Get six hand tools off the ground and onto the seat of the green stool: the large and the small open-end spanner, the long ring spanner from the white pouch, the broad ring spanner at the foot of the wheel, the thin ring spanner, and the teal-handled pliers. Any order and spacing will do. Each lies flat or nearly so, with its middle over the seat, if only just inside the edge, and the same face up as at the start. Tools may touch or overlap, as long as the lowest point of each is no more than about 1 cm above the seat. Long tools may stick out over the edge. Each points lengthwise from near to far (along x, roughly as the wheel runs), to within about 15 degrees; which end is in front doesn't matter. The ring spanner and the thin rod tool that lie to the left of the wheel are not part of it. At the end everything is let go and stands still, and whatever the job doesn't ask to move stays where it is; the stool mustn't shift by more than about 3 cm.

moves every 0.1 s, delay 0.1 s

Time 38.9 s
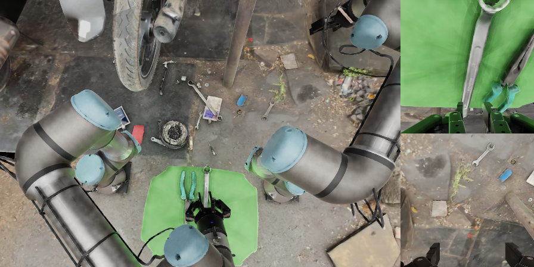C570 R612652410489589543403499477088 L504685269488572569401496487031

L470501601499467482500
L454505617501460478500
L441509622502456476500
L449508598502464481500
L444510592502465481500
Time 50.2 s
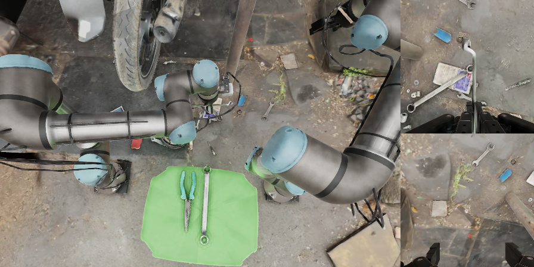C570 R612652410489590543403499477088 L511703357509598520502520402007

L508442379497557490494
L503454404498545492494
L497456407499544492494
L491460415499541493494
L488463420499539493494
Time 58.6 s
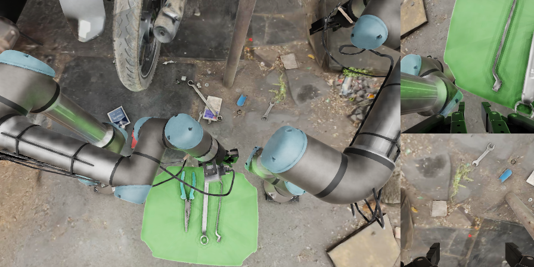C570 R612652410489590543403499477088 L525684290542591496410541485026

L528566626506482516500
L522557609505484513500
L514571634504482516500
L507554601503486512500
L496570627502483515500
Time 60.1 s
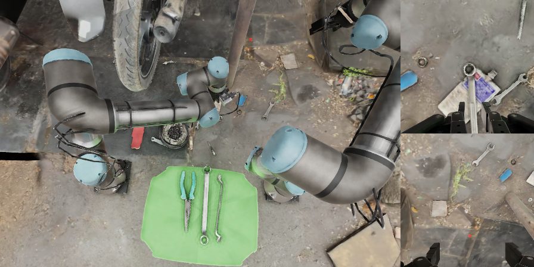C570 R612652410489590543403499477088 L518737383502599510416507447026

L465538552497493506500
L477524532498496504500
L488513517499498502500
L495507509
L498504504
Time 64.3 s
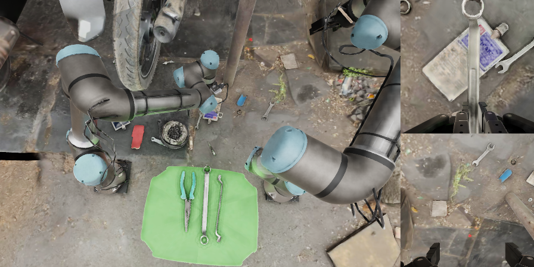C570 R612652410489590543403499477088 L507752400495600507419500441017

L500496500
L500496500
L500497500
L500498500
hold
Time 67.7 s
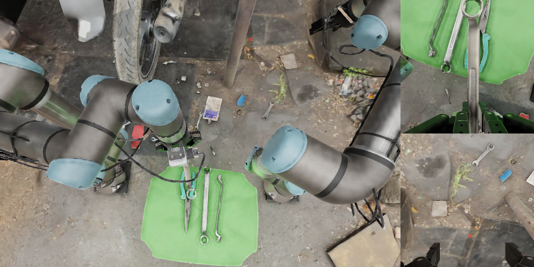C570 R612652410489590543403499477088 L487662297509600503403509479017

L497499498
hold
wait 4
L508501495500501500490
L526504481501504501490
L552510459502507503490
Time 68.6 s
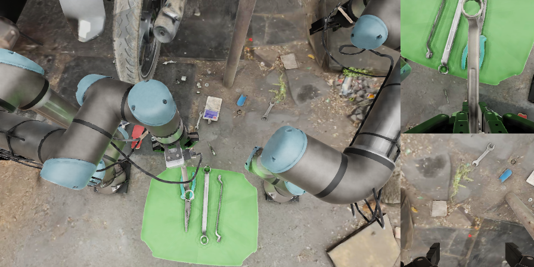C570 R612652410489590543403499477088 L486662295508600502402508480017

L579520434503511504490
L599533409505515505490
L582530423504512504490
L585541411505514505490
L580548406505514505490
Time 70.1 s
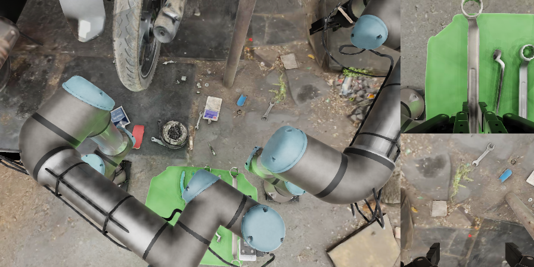C570 R612652410489590543403499477088 L529683249500600508400500504017

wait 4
L500506501
L500512501
L500517501
L499520501
L499520501
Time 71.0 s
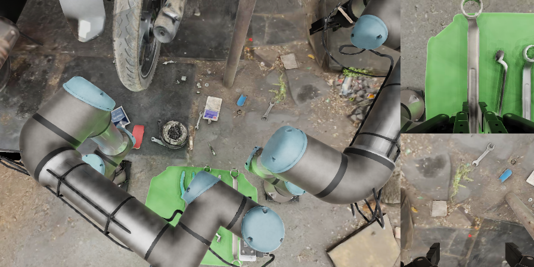C570 R612652410489590543403499477088 L530685249500600508400500505017

L499519501
L499518501
L499514501
L499512501
L499511501
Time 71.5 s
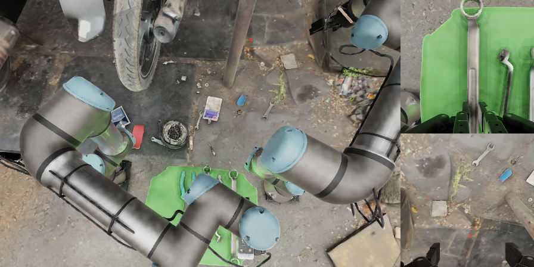C570 R612652410489590543403499477088 L530691249500600508400500505017

L499508501500500500516
L499506501500500500516
L499504501500500500516
L499502501500500500516
L499500501500499500507
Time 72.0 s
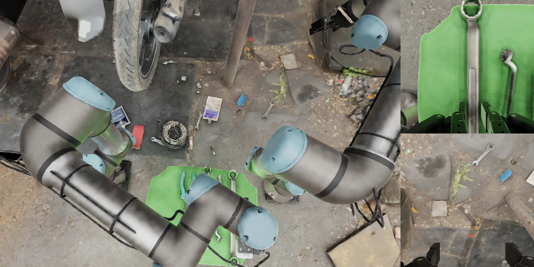C570 R612652410489590543403499477088 L530693249500600508400500505029

L499497501
L499491501
L499485501
L500480500
L500478500
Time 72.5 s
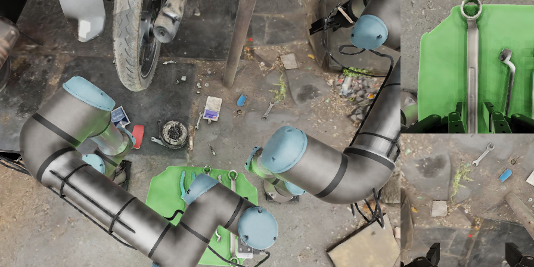C570 R612652410489590543403499477088 L529692249500600509400500504033

L500483500
L500488500
L500493500
L500496500
L500498500
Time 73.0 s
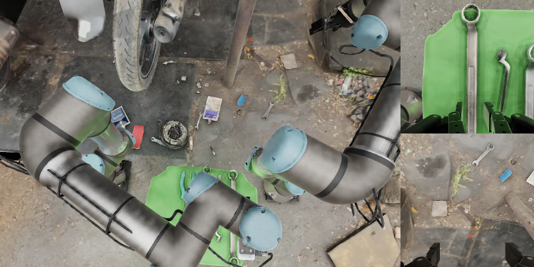C570 R612652410489590543403499477088 L529687249500600508400500504033

hold
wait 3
L495496511500501500500
L481486538500503498500
L459474574500505496500
L436466606500507494500
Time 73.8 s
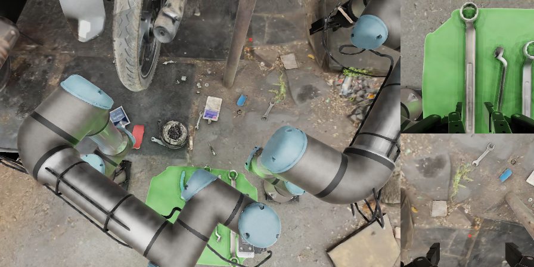C570 R612652410489590543403499477088 L528685252501600508400501504033

L443472592500506495500
L431474600500506494500
L428481593500506494500
L435487580501506495500
L451493557501504496500
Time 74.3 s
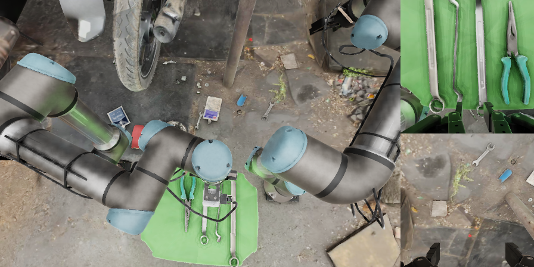C570 R612652410489590543403499477088 L510676281507599508401507511033

L469497535501503498500
L483500519
L492500509
L496501505
L498501502
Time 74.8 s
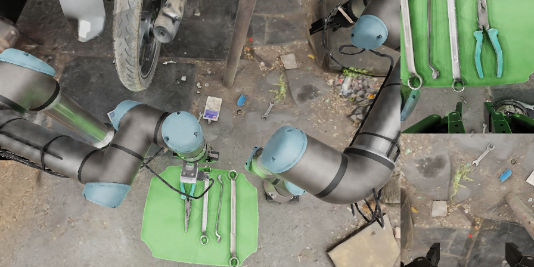C570 R612652410489590543403499477088 L500675292510599508401509514033

hold
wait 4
L503504502
L510513510
L521529523500502502500
L531547541500503503500
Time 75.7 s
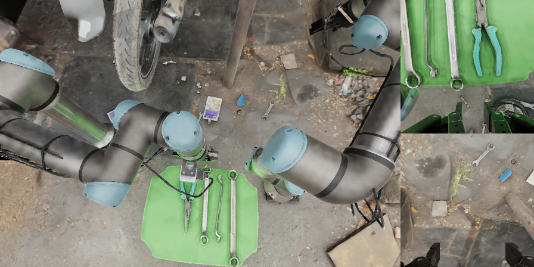C570 R612652410489590543403499477088 L500676293510599508401509514033

L538567561499505504500
L540585582499506505500
L531571569499505504500
L525583584498505505500
L516593597497505505500
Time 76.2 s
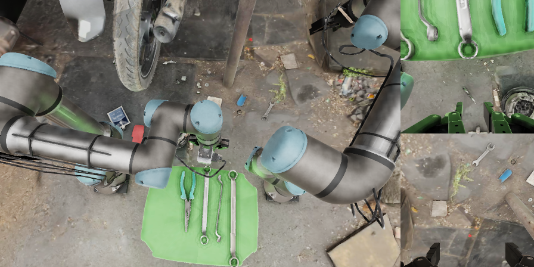C570 R612652410489590543403499477088 L511695310506600508402505519033

L510576580497504504500
L500587593497505504500
L489594601497506503500
L488576581497505502500
L477582587497505502500
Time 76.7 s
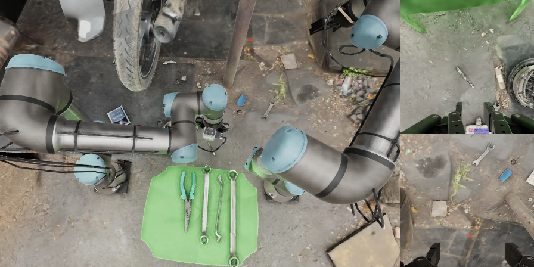C570 R612652410489590543403499477088 L513720337502600505403501524033

L469582586496505502500
L462582584496505502500
L460575575496504501500
L466559558497503501500
L475539538
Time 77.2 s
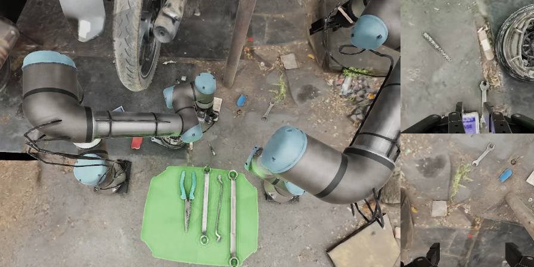C570 R612652410489590543403499477088 L504744362500600501404500529033

L485523522
L492512511
L496506505
L499503502
hold
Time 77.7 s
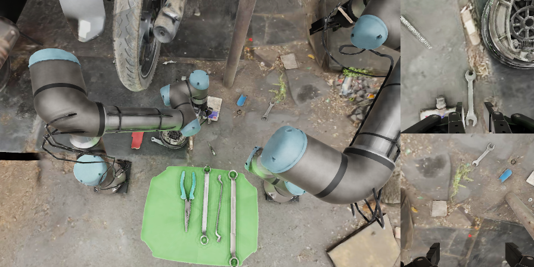C570 R612652410489590543403499477088 L499752370499600500405500530033

hold
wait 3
L501505499
L501511500
L501517500
L500522500
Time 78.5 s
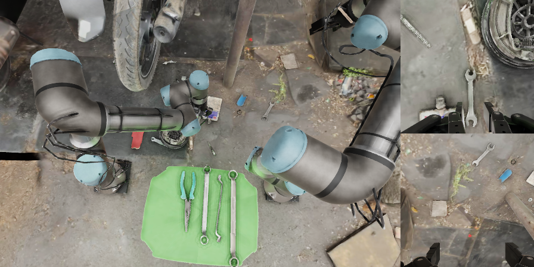C570 R612652410489590543403499477088 L500753370500600500405500530033

L500524501
L500525501
L500521501
L500521501
L500522500
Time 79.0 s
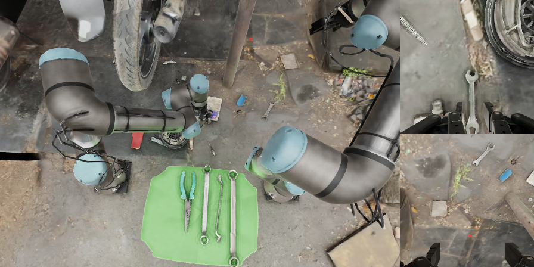C570 R612652410489590543403499477088 L500760370500600500405500530033

L500521500
L500519500
L500515500
L499511500500500500468
L499507500500500500468
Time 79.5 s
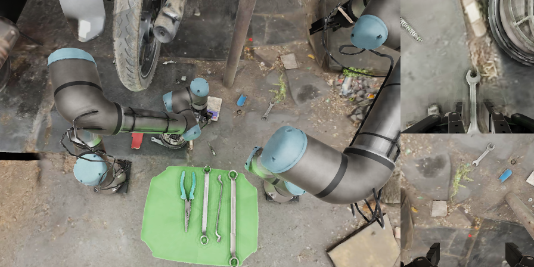C570 R612652410489590543403499477088 L500765370500600500405500530033

L499505500500500500468
L499503500
L499501500500500500484
L499499500500500500488
L499497500500500500488
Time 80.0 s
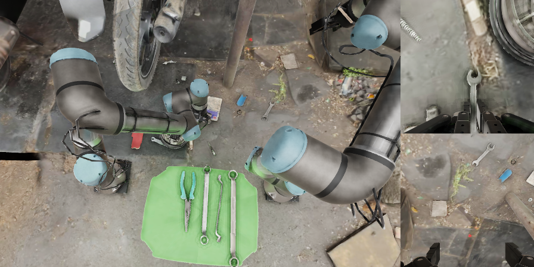C570 R612652410489590543403499477088 L500766370500600500405500530013

L499496500500500500488
L497495500
L496495500
L496490501
L497485501
L498480501
L499477501
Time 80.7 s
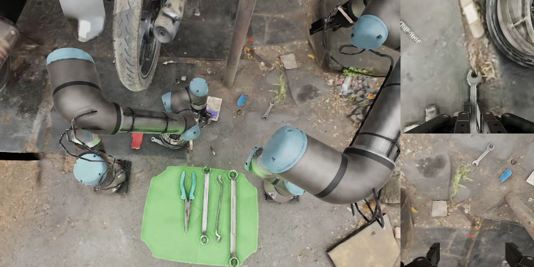C570 R612652410489590543403499477088 L499764370500600500404500530013

L500474501
L500474501
L500473501
L500479501
L501485501
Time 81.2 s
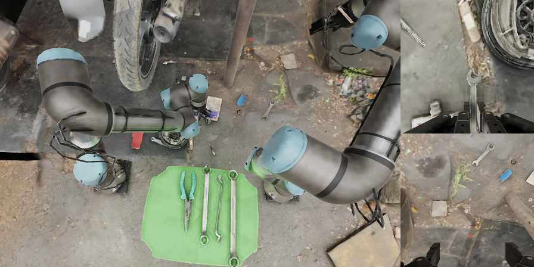C570 R612652410489590543403499477088 L499758370500600500404500530013

L501491501
L501494501
L501496501
L500497501
L500498501
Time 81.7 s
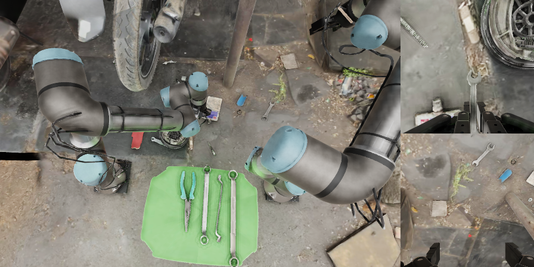C570 R612652410489590543403499477088 L499755370500600500404500530013

L500498500
hold
hold
hold
hold
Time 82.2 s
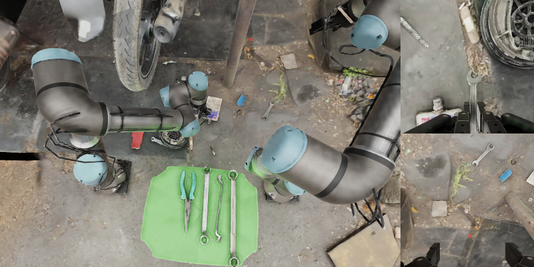C570 R612652410489590543403499477088 L499754370500600500405500530013

hold
L503494495
L509475479501499499490
L516448456501498497490
L520416428502496496490
L516389402502495494490
L510406416501495495490
L497394403500495494490
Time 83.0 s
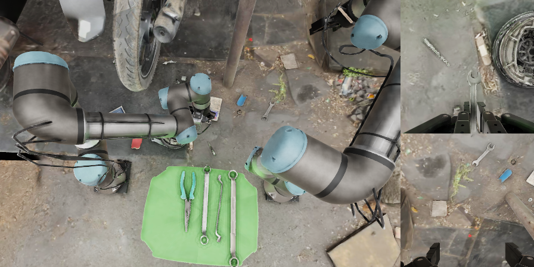C570 R612652410489590543403499477088 L504737355503600501404502527013

L493423428500496495490
L480410416499495494490
L464403408499494494490
L467421426499495495490
L454419424498495495490
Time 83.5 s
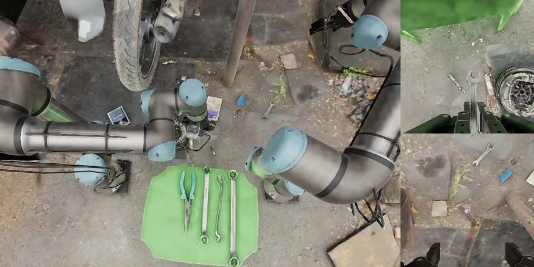C570 R612652410489590543403499477088 L500709329509600501403508522013

L446425432497495495490
L443432440497496495490
L450446453497496496490
L464464470498498497490
L478480483
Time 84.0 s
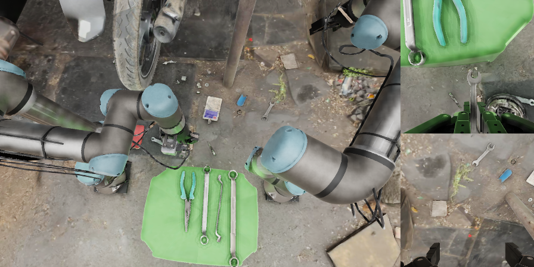C570 R612652410489590543403499477088 L486687309514599499402514517013

L489490492
L495495496
L498498498
hold
hold
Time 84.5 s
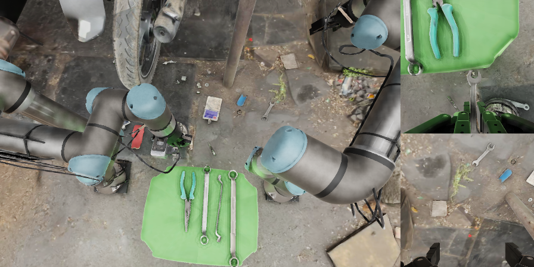C570 R612652410489590543403499477088 L482683306515599498403515517013

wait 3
L500501495
L498503481499498502490
L494505460498497504490
L487507438497495506490
L478510419497494509490
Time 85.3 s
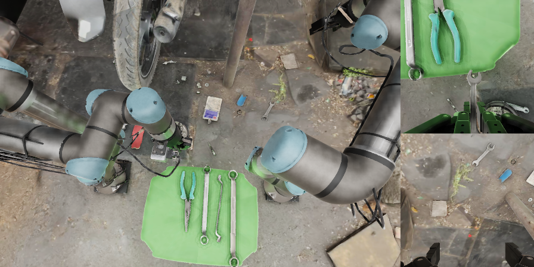C570 R612652410489590543403499477088 L481683302514599498402514515013

L469511409498493510490
L461512407500492511490
L456511413501492510490
L457510427502493509490
L464508445502495507490
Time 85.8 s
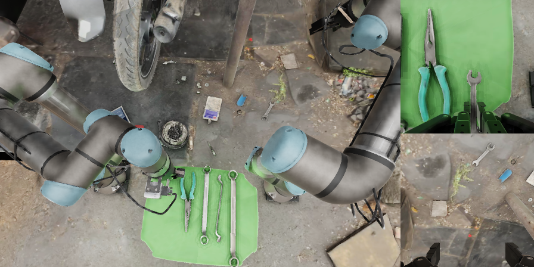C570 R612652410489590543403499477088 L473686276505600497400505508013

L475506465502497505490
L484504480501498503490
L491503490
L495502495
L497501498
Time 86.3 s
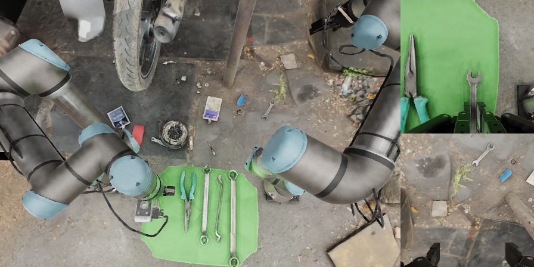C570 R612652410489590543403499477088 L466687265500600498400500504013

L498501499
hold
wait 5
L501505501
L501509501
L501513500
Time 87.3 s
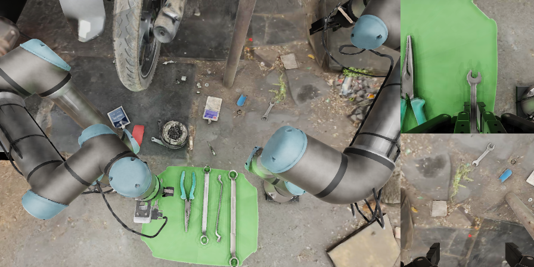C570 R612652410489590543403499477088 L465688264500600499400500504013

L501515500
L501515500
L500513500
L500511500
L500508500500500500516
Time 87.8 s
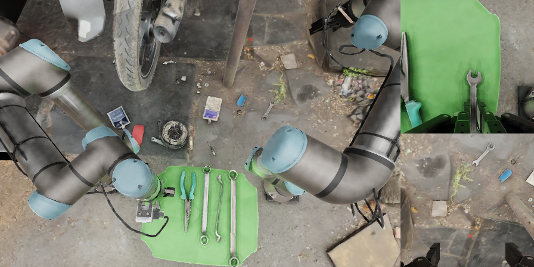C570 R612652410489590543403499477088 L465692265500600499400500504013

L501506500500500500516
L501503499500500499516
L501502499500500499516
L501499499500500499506
L501497500
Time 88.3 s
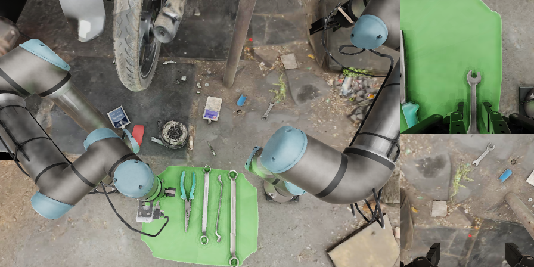C570 R612652410489590543403499477088 L465694265500600499400500504029

L500491500
L500485500
L500480500
L500479500
L501483500
